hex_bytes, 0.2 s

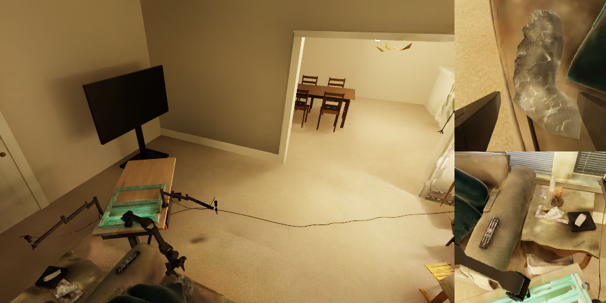R -375 1796 1107, 51 76 -39, -61 1 -79, 60. Camera 1856, 0 51 86, 100 0 0

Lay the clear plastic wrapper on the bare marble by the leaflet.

7C87FC9167FA806800499
